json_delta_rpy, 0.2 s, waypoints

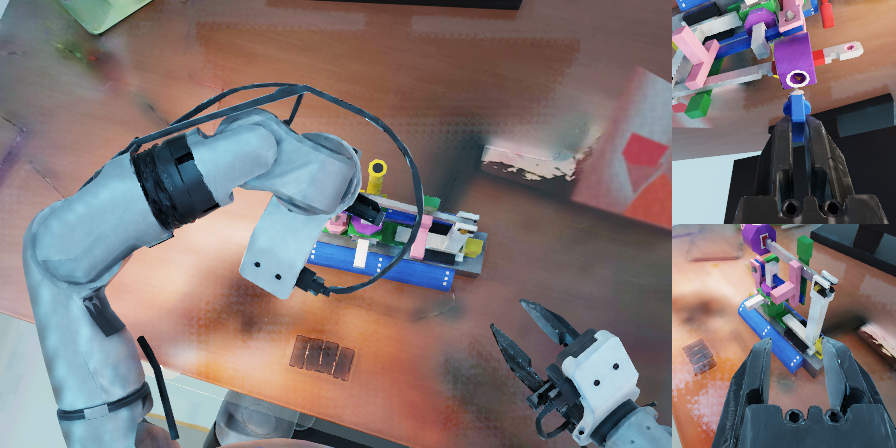R 225 -134 185, 55 76 -34, 81 -59 0, 33. L 309 58 216, 31 -7 -95, 21 98 0, 7. Camera 97 3 961, 22 6 -97, 26 -96 0

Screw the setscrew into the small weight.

{"right": {"position": {"x": 0.0, "y": -0.1, "z": 0.0}, "rotation": {"roll": 0.0, "pitch": 0.0, "yaw": -0.1}, "grip": 0.41}, "left": {"position": {"x": -0.1, "y": -0.1, "z": -5.6}, "rotation": {"roll": -0.3, "pitch": 0.1, "yaw": 0.2}, "grip": 0.00}}
